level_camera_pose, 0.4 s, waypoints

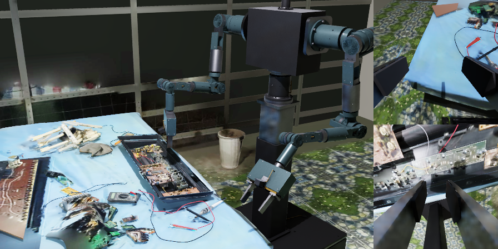R -84 769 1836, -3 100 0, -14 0 99, 27. L 231 751 1248, -60 66 -45, -59 2 81, 80. Base. Camera 880, 0 34 94, 100 0 0
R479692709497600500486500599027 L558688562440566455441502581080 B500500500

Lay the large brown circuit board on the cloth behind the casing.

R479692709497600500486500599026 B520501518
